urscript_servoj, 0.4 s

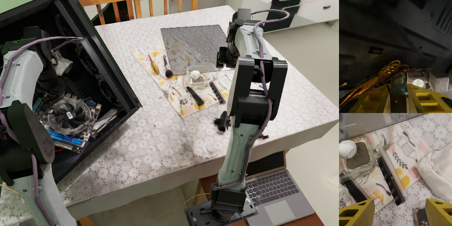R joints -26 114 105 -54 0 -1, 437 -420 170, 40 -20 -89, -43 -90 0, 52. L joints -3 118 116 -64 -10 30, 487 212 187, 40 16 -90, -44 -83 -34, 14. Camera -124 -5 719, 59 -18 -78, -30 -95 -1
servoj([-0.4526, 1.9951, 1.8330, -0.9434, 0.0009, -0.0090]) # right
rq_move(116) # right
servoj([-0.0469, 2.0625, 2.0194, -1.1184, -0.1810, 0.5292]) # left
rq_move(217) # left

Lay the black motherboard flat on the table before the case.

rq_move(113) # right
servoj([-0.0551, 2.0366, 2.1031, -1.2207, -0.1816, 0.5126]) # left
rq_move(255) # left
